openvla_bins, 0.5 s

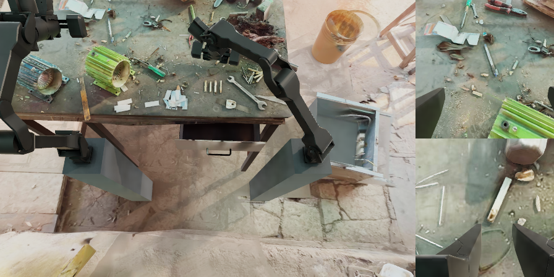R 37 -330 1034, 7 -6 100, 98 20 -5, 24. L -456 -366 802, 1 -51 86, 100 1 0, 86. Camera 920, 1 -34 -94

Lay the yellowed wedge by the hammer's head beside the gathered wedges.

129 128 133 128 128 128 78 128 128 128 128 128 128 255
